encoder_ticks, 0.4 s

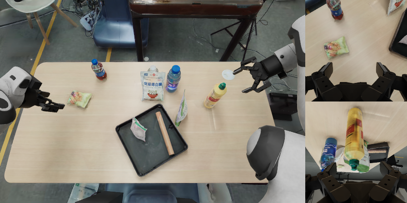R joints -15 44 -16 -68 42 74 -6, 615 -376 243, -23 69 -69, -95 -32 -1, 85. L joints 18 -15 5 -145 -28 137 28, 460 384 269, 30 -24 -92, -52 -85 5, 85. Camera 223 -32 895, 38 3 -92, 8 -100 -1
1882,2546,1865,1277,2524,2887,1980,85,2250,1876,2106,403,1733,3612,2363,85

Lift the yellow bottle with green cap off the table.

1899,2563,1865,1263,2515,2929,1976,85,2250,1876,2106,403,1733,3612,2363,85
